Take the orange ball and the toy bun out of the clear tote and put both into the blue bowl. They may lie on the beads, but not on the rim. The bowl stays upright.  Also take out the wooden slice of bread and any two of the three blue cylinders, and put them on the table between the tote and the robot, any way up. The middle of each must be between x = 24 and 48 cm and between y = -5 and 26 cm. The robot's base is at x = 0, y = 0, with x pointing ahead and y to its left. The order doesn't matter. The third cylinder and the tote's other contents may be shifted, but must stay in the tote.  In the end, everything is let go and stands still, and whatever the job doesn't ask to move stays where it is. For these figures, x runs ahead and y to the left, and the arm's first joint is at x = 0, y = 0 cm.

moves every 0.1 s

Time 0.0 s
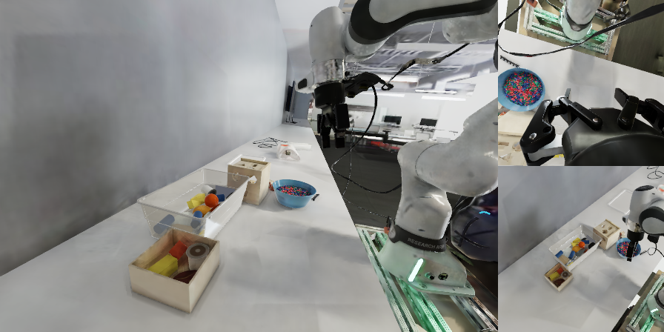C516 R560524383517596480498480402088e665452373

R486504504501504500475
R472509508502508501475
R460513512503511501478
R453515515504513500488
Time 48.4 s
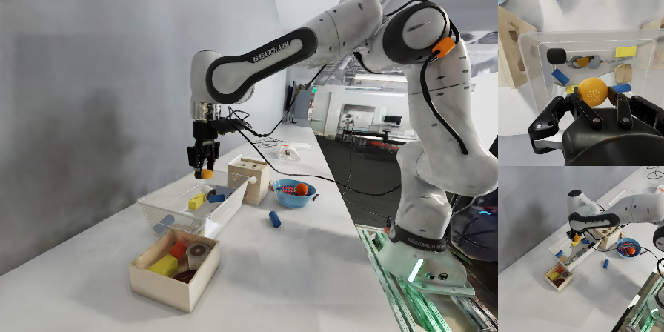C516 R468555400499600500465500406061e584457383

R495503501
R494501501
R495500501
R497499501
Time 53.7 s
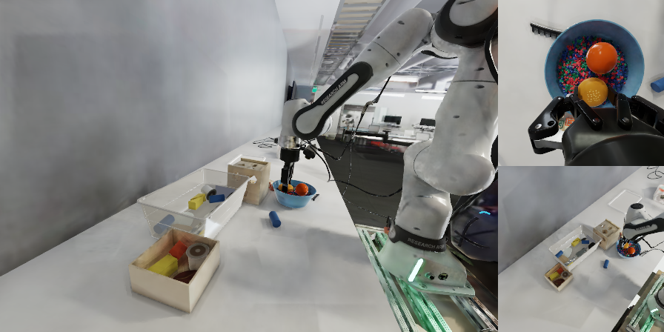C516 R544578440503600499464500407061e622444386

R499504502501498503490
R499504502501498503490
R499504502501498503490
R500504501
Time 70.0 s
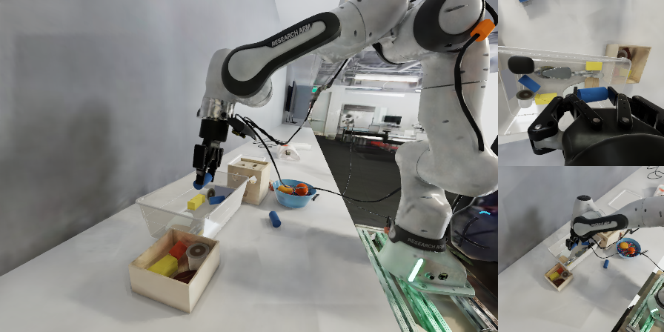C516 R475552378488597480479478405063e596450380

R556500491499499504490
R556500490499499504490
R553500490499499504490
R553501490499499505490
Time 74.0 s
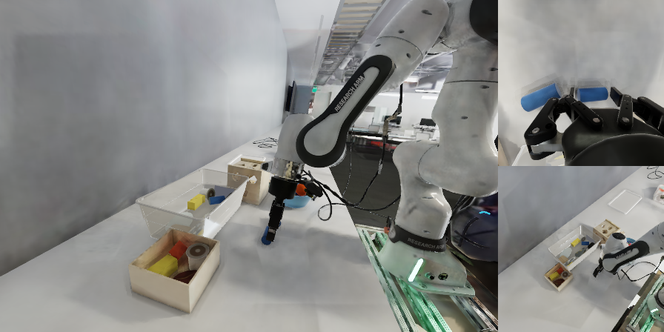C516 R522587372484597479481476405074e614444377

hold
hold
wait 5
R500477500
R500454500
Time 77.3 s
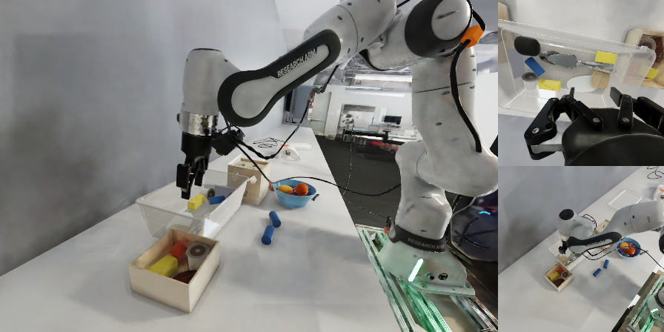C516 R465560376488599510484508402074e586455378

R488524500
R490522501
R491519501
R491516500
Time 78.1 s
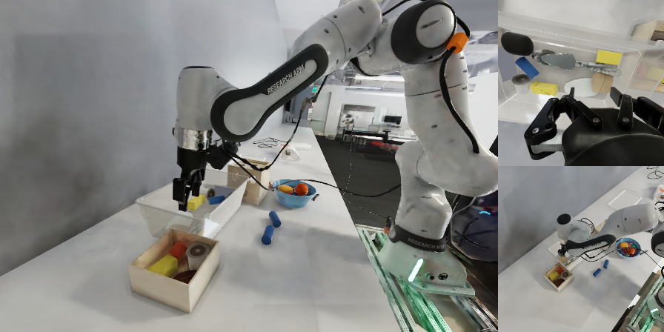C516 R463568376490599510484509402074e580459378

R491511501
R492508500
R493506500
R493505500
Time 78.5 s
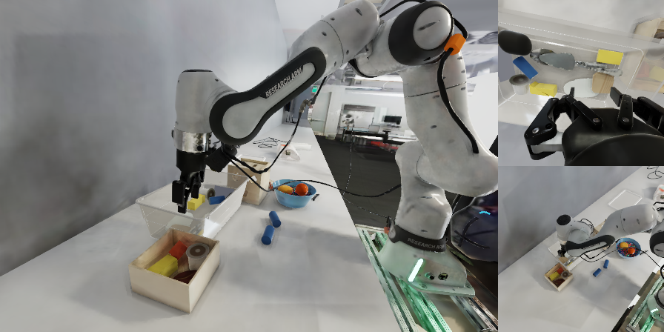C516 R462569376490599510484509402074e579459378

R494504500
R494505501
R494504501
R496504501
R497502500
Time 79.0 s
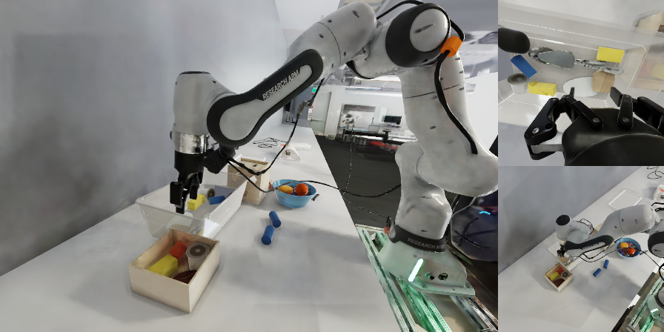C516 R461570376490599510483509402074e578460378

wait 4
R502499500
R502499500
R502499500
R502499500
R502499500
R502499500
R502513500
R502527500
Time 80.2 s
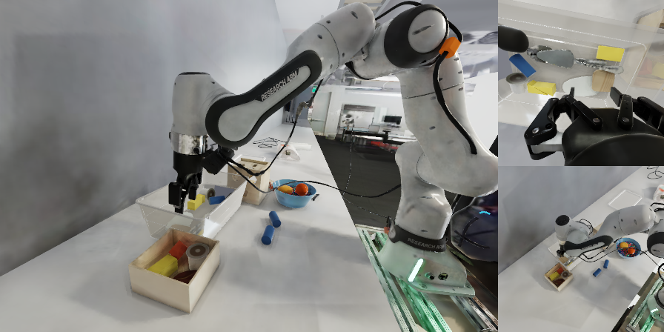C516 R460571376490599511483509402074e577461378

R502541500
R501550500
R500545500
R500535500
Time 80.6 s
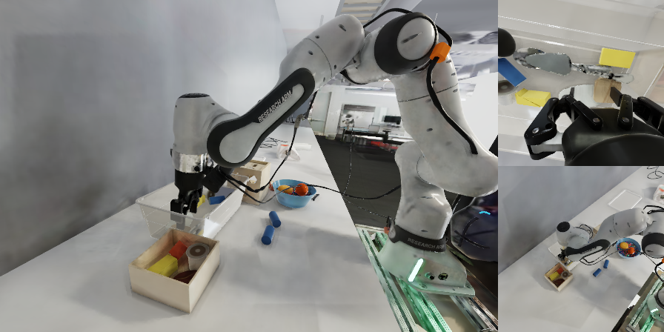C516 R461583376490599511483509402074e574464378

R499520501
R500509502
R503506511
R505506520
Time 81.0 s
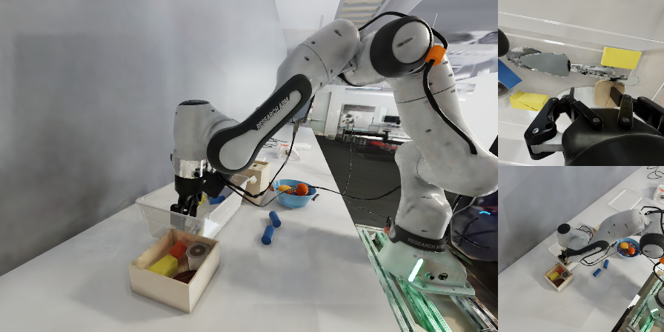C516 R461586377490599511483509402074e572465379

R508506528
R512506533
R514506533
R516507530
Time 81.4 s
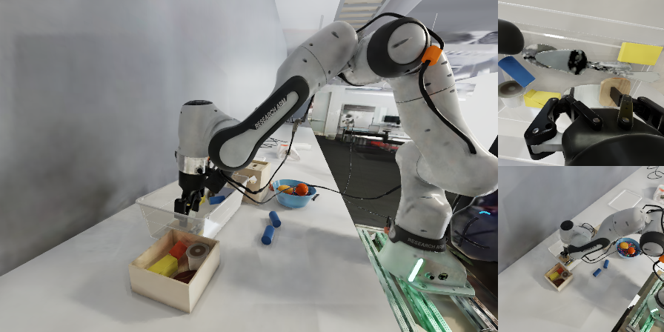C516 R461585385489599512482510402074e573465381

R515507521
R514507513
R512498505
R510489501
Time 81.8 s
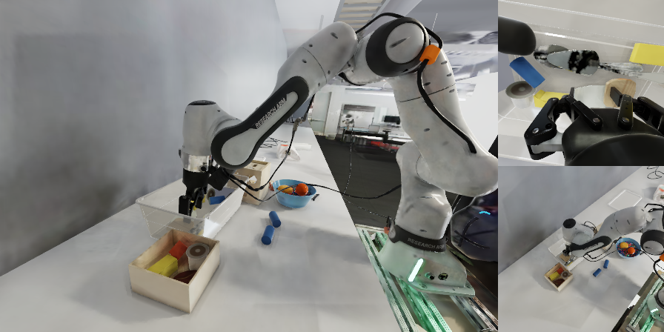C516 R462585389489599512482510402074e573465382

R504486489496498496500
R500485480494498494500
R497486474492499493500
R494491472492498493500
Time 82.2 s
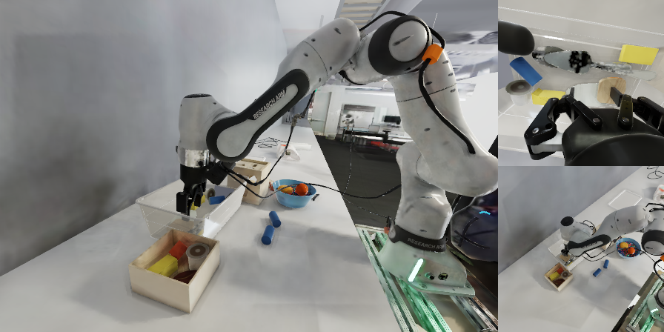C516 R461581385492599509482508402074e574464381

R493496475492498494500
R492502479493498494500
R492505483494498495500
R492505485494498495500
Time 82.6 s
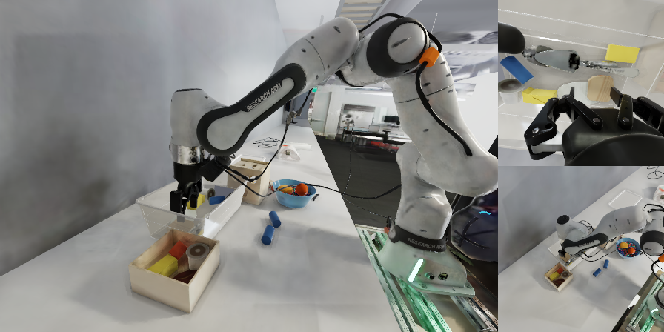C516 R460580380496600506483505402074e572466381

R493504485494498496500
R494503485494499496500
R494503485495499496500
R495502487495498496500
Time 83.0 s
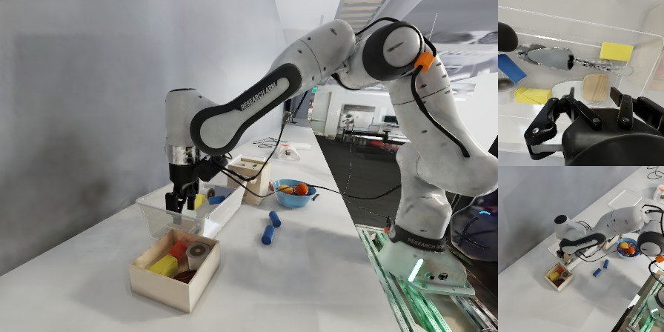C516 R459580377498600504483503402074e570467381

R496502489496498497500
R498502492496499497500
R499502494496499498500
R500502494496499498500
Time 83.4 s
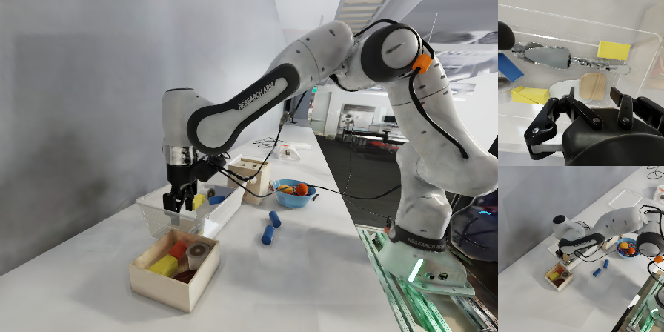C516 R458580376499600503483503402074e569468381

R500502495496499498500
R499502496497499498500
R499502498
hold
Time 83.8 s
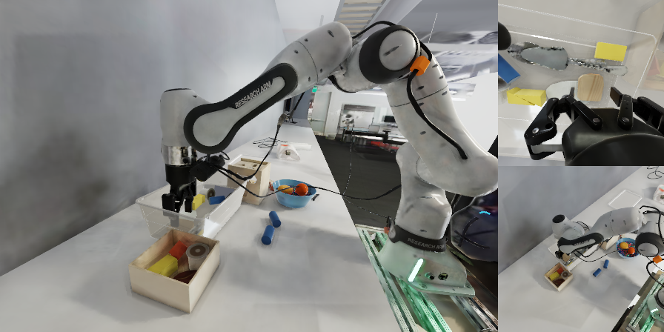C516 R458581375500600501484501401074e569469381

hold
hold
hold
hold
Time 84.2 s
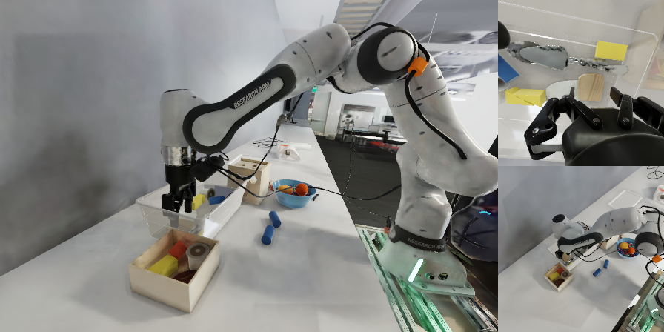C516 R458581375501600500484500401074e568470381

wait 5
R501505501
R500510502
R500513503500501500500
R499512503
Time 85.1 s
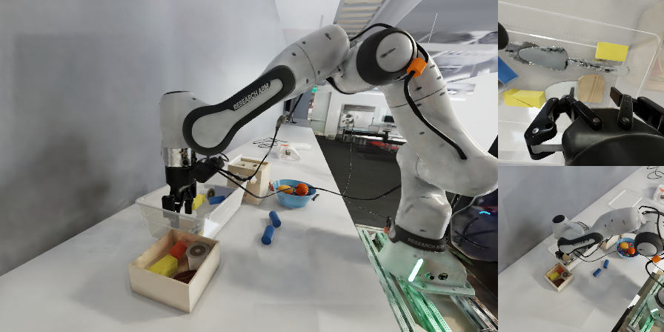C516 R458583375501600500484500401074e568470381

R498512503
R497512502500502501500
R496512501
R495513501501502502500
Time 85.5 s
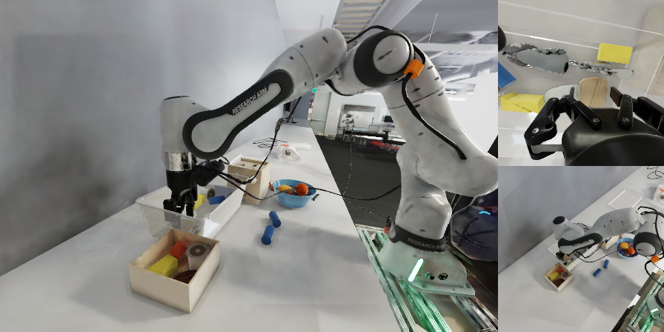C516 R459585376503600499483500401074e567471382

R494513501501502503500
R494511501501503503500
R494508502501503503500
R495505502501502503500
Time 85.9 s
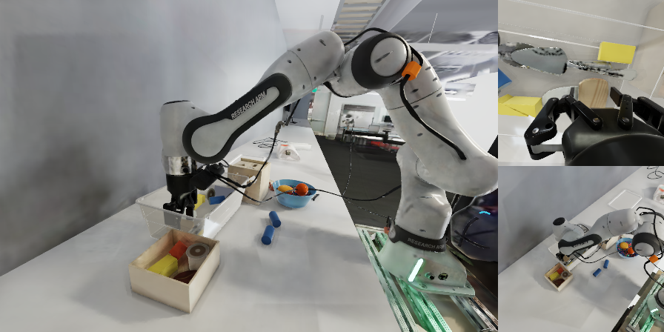C516 R459587375503600499483500401074e566472382

R495503502501502503500
R495503502501502503500
R495503502501502503500
R497503502
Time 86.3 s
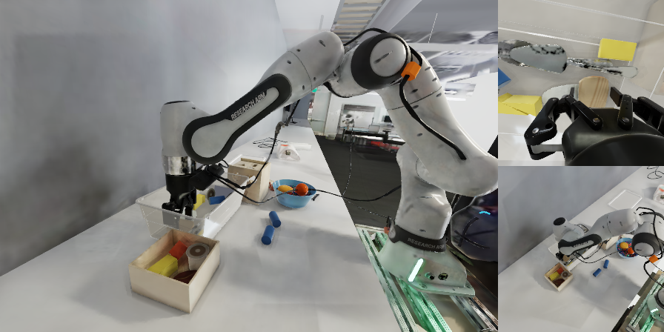C516 R457588376501600499482499402074e566472382

R499503501
R501502500
hold
hold
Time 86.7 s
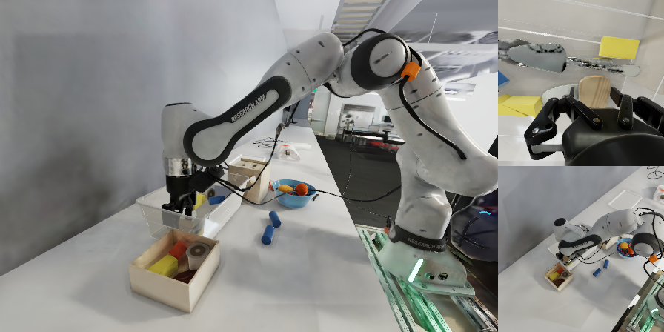C516 R457589376500600499481499402074e566473382

hold
R501498500
R501498501
R501498501
R501498501
R501498501
R501498501
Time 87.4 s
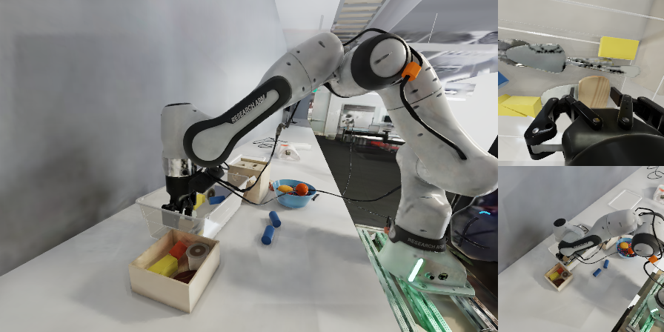C516 R457589376500600500481500402074e566472381

R501498501500500500460
R501498501500500500460
R501499500500500499460
R502501499500500499460
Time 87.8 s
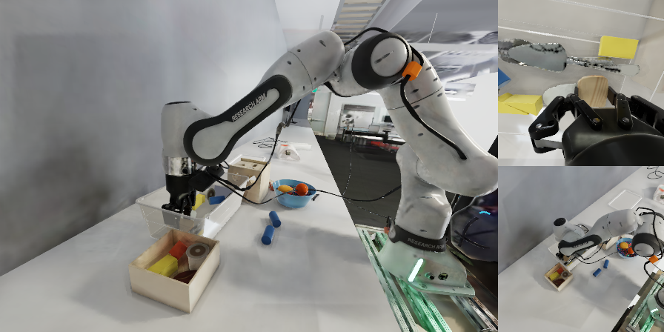C516 R457588376500600500481500402059e566472381

R502502499500500499460
R502501499500500499460
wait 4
R501479499
R501458499
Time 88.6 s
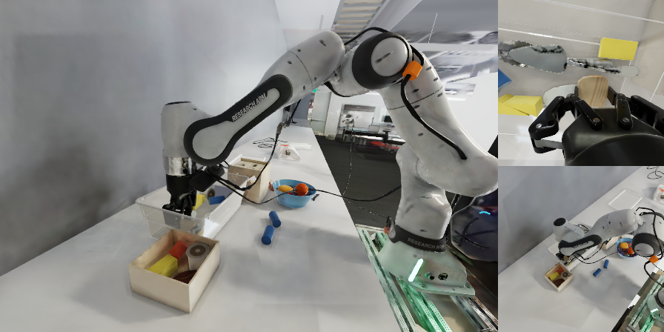C516 R458587376501600500481500402059e567471381

R500437500
R498422500
R497417499
R497419498
